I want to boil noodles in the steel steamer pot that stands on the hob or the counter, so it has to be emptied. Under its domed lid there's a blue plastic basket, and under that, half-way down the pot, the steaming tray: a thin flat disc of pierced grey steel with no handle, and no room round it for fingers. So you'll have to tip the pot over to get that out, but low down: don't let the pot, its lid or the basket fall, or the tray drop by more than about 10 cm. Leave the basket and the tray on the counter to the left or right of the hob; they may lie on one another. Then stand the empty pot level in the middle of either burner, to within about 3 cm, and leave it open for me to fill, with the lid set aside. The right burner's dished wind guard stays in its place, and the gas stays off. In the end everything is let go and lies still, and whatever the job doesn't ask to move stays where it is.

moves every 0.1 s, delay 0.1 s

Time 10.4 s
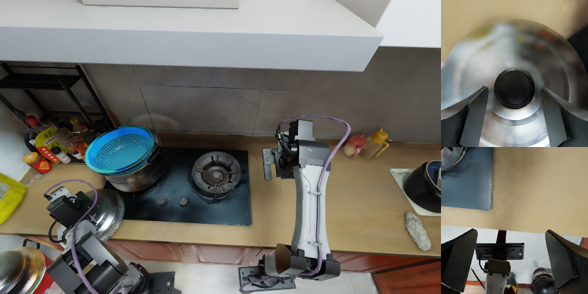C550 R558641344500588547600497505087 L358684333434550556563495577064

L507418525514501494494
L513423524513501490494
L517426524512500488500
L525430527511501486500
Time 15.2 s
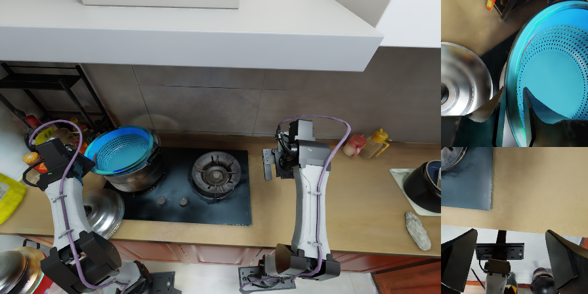C550 R558641344500588547600497505087 L374650361453557568564469570020

L498508497497498499480
L499508497497498499490
L498508496497498499490
L499508496496498499490
L499508496497498499490
L499508496497498499490
L498508496497498499490
L499508496497498499490
L499508496497499499490
L506499493496499493490
L514491489496499488490
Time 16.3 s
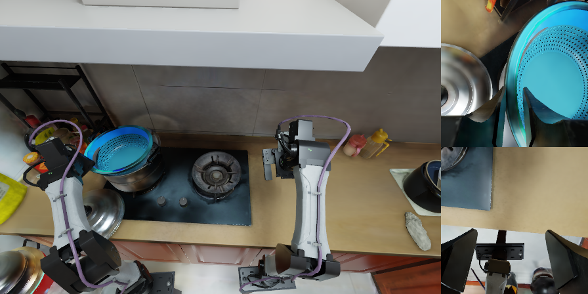C550 R558641344500588547600497505087 L374650361454558567563468571020

L516473489497499487490
L517456488499500489490
L516440490502502493490
L514429493505504496490
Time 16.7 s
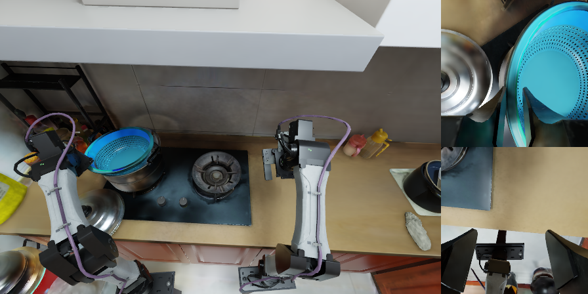C550 R558641344500588547600497505087 L375644359458567561559469575019

L501425477509501499490
L490426461511499501490
L474439446511496502490
L465448445511495504490
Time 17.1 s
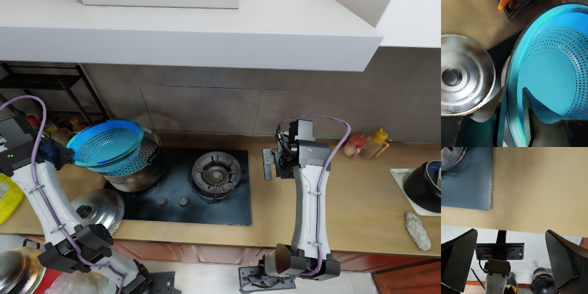C550 R558641344500588547600497505087 L366625349451564559552467579019

L457464451510495504490
L451474458510496505490
L444482468510497507490
L439485475511498510490
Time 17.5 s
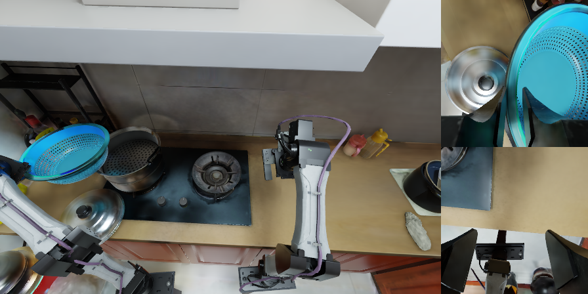C550 R558641344500588547600497505087 L345625330441564549537467587019

L437492489511500512490
L435495501512502514490
L436505511511504514490
L437515517511505514490
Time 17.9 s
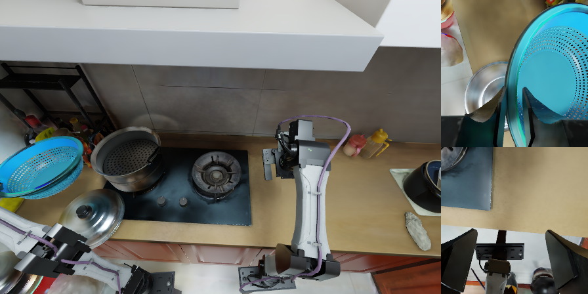C550 R558641344500588547600497505087 L324636323437564544528467590019

L440521520510506513490
L441521522511506514490
L442520525511507515490
L445521525511507515490
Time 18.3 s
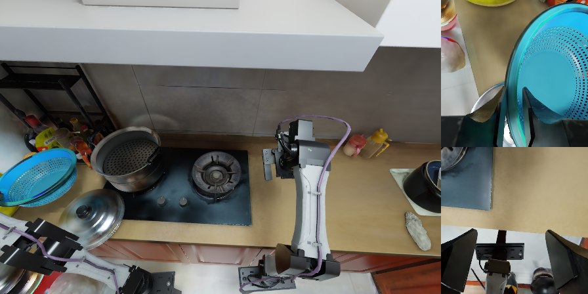C550 R558641344500588547600497505087 L305661326438566542525467591019

L450525525511507514490
L455528525510508513490
L463523524510508512490
L467516523510508512490
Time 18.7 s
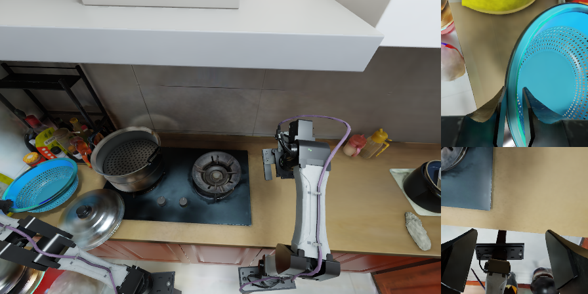C550 R558641344500588547600497505087 L295684329439567541525467591019

L475505522510509512490
L479497521510509512490
L485498518509508510490
L488502516507507508490
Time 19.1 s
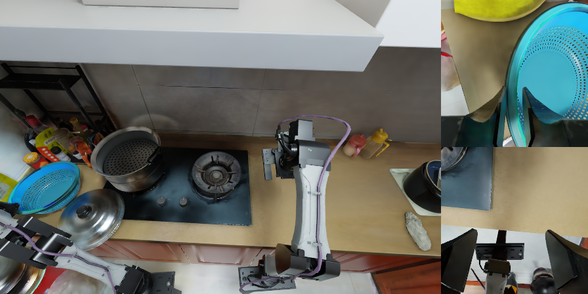C550 R558641344500588547600497505087 L290690332436562545529465589019

L494506512506507505490
L498510509504506502490
L501507507503505501490
L502506506502505501490
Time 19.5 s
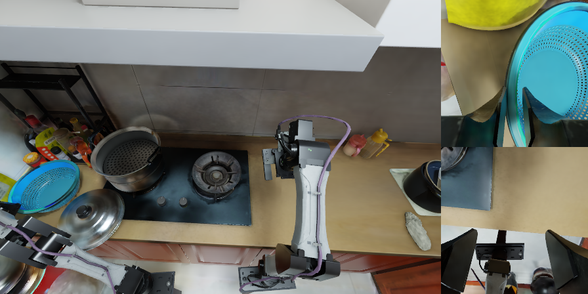C550 R558641344500588547600497505087 L288691333435559548531463588019

L502506506502505500490
L503506506502505500490
L503506505502505499490
L503506505502505499490
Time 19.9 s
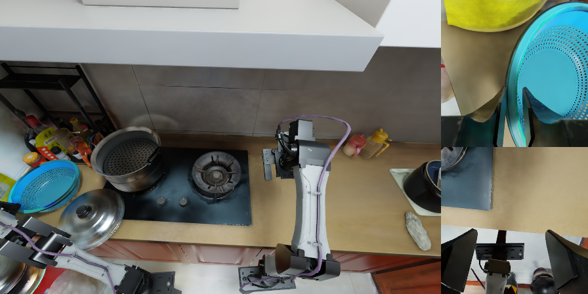C550 R558641344500588547600497505087 L288692334435558549532463587019

L504506505501505499490
L504505505501504499490
L504505504500503499490
L504505503500503499490
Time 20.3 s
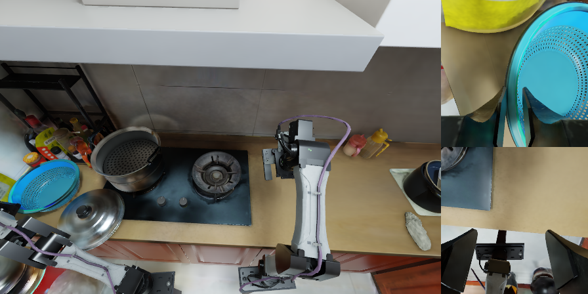C550 R558641344500588547600497505087 L288692334435557550533462586019

L504505502
L503505501
L503505501
L503505500
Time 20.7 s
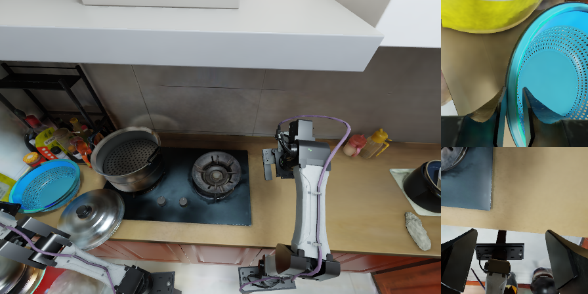C550 R558641344500588547600497505087 L288692334436556552535461585019

L503505499
L502505499
R509499496502500500495 L499490500501501502532
R518499493504501500495 L496475501503502506532
R532498485505504501491 L499454496503501508524
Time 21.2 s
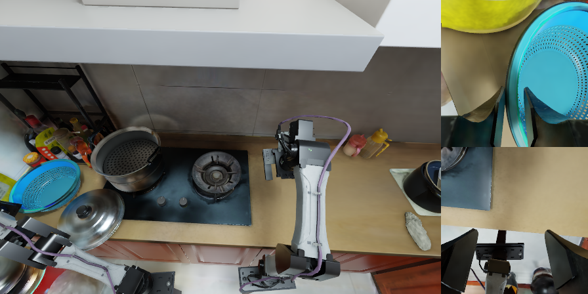C550 R562642342501588547600498501081 L289695334438559552536462585049

R540495479508506501493 L500424493504500512500
R545493475510508500490 L516407497503500512500
R545493474511508500494 L533394502502500512500
R546494476511508499491 L550384510500501512500
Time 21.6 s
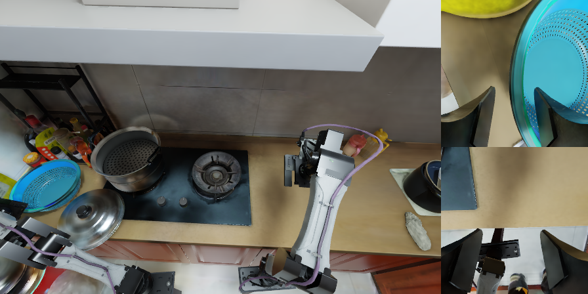C550 R576641334508586551599498486071 L295692332441562551535463586048

R547495478510508499494 L558384517499501512500
R547496479510508499491 L564396522498501511500
R547496479511508498494 L567411518497500508500
R548497479511508498494 L567420511496499507500
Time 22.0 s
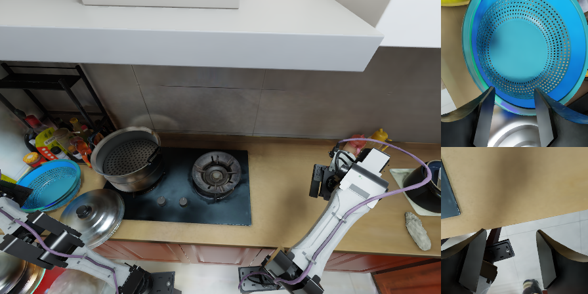C550 R594640324519582554595499468060 L315671341444563554544467584048

R549498480510508498500 L566422507496497507500
R551499480510509498500 L568422506497497507500
R553500480510509499500 L570422506498496507500
R550498480509509498500 L571425504498495507500
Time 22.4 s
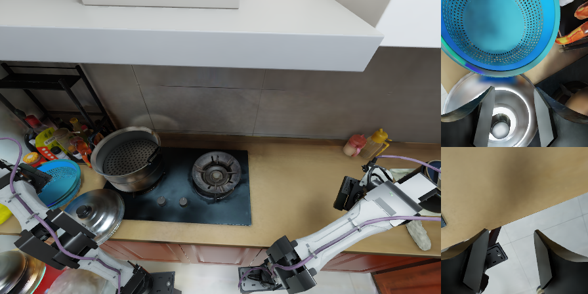C550 R610642313528579555588503452058 L337660347448569551549475583048

R547495481509508497500 L571427503499494507500
R537492487508506496500 L570432505500494508500
R530491490507504496500 L570436506501494508500
R518491497505501496500 L566451506500495508500
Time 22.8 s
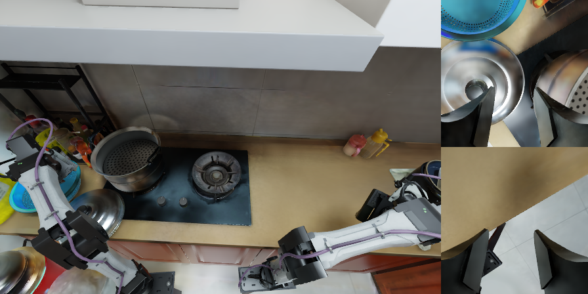C550 R623643305534577554581506441058 L362653354453575546555484582048

R511492501504498496500 L560463505500495507500
R505492504504497496500 L547473500500494506500
R504492504504497496500 L535479496501494505500
R504492504503498497500 L517476491504492506500
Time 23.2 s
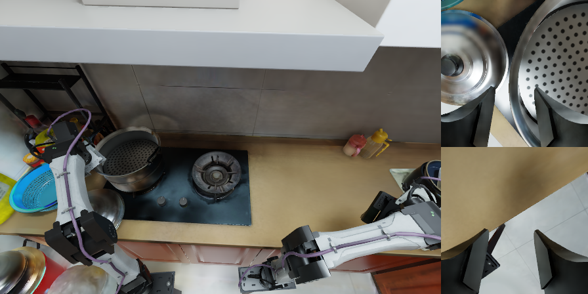C550 R625643305535576555580506441058 L382655360457580541562493578048

R504493503503498497500 L504471489507491506500
R503494503503498497500 L496464489510490507500
R503497502502499498500 L495461491511491507500
R501498502 L496461491511492507500
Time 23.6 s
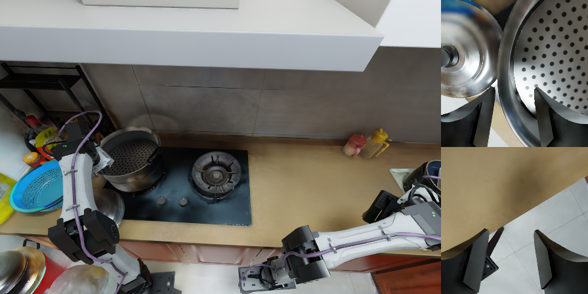C550 R626641305536573557581505442058 L384658359457582537561496579048

R500499501 L496462492511492507500
L497463493511493506500
L498468495510495505500
L499477498507497504500
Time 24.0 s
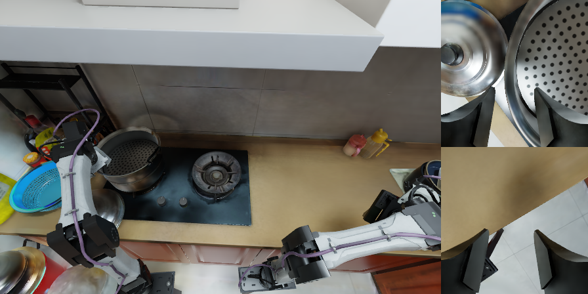C550 R626641306536573558582505442058 L384651357451577540556493582048

L498487501504499502500
L498495503
L499500503
L500502503
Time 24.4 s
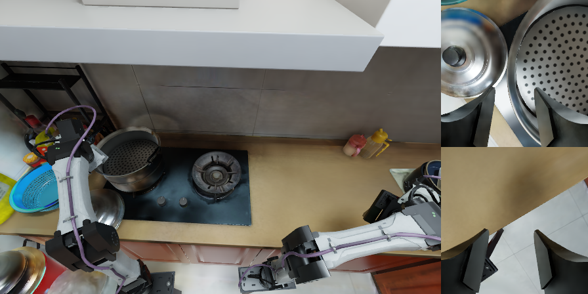C550 R626641306536573558582505442058 L383648357449575541555492583048

L500502503
L500502502
L500502502
L500503502
L500503502
L500503502
L500502502
L500502502
L500502502
L500502502
L500502502
L500502502
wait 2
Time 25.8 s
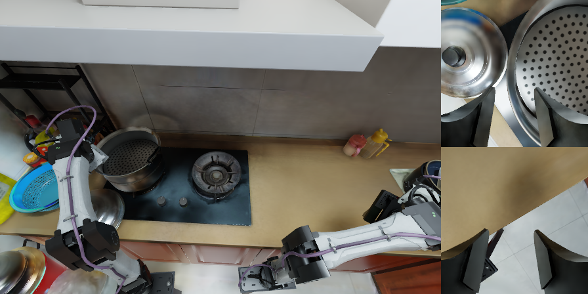C550 R626641306536573558582505442058 L383648357449576541555492583048

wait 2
L500512500496501495500
L500526500492503490500
L494540502489502487500
L490550500486501485500
